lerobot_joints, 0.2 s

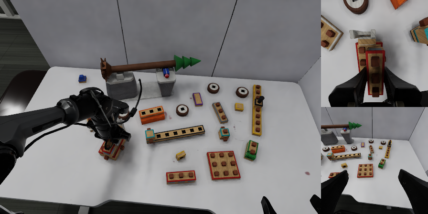R joints -4 0 -25 14 57 -14, 118 -274 240, 90 13 -42, 13 -99 -2, 100. L joints -23 101 -61 1 53 -10, 292 184 75, 1 0 -100, -23 -97 -1, 31. Camera 13 -10 697, 57 6 -82, 11 -99 0
{"right_j1.pos": -4.5, "right_j2.pos": 0.4, "right_j3.pos": -24.7, "right_j4.pos": 14.4, "right_j5.pos": 56.7, "right_j6.pos": -14.4, "right_grip.pos": 100, "left_j1.pos": -23.1, "left_j2.pos": 100.7, "left_j3.pos": -61.0, "left_j4.pos": 1.2, "left_j5.pos": 53.1, "left_j6.pos": -10.4, "left_grip.pos": 31}

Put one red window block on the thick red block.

{"right_j1.pos": -4.5, "right_j2.pos": 0.4, "right_j3.pos": -24.7, "right_j4.pos": 14.4, "right_j5.pos": 56.7, "right_j6.pos": -14.4, "right_grip.pos": 100, "left_j1.pos": -23.0, "left_j2.pos": 100.6, "left_j3.pos": -61.8, "left_j4.pos": 0.7, "left_j5.pos": 53.3, "left_j6.pos": -10.5, "left_grip.pos": 0}
